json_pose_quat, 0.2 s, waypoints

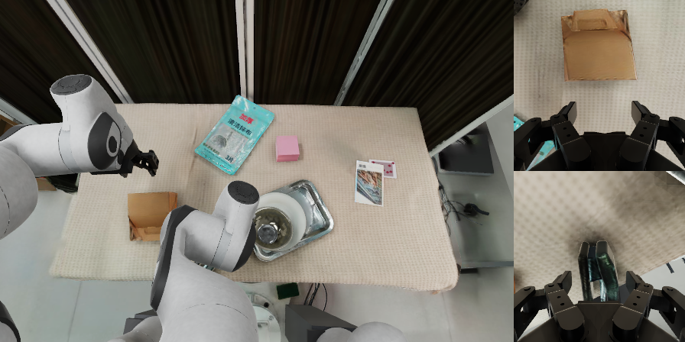R 240 115 36, -33 29 -90, -63 -77 -2, 69. L 444 333 145, -14 -1 -99, -10 99 0, 70. Camera 182 -13 877, 37 2 -93, 6 -100 1
{"right": {"position": [0.240, 0.115, 0.036], "rotation": [0.083, -0.918, 0.326, 0.210], "gripper": 0.069}, "left": {"position": [0.444, 0.333, 0.145], "rotation": [0.071, 0.051, -0.996, 0.003], "gripper": 0.070}}

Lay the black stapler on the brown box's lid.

{"right": {"position": [0.243, 0.115, 0.021], "rotation": [0.074, -0.920, 0.326, 0.204], "gripper": 0.070}, "left": {"position": [0.443, 0.333, 0.145]}}
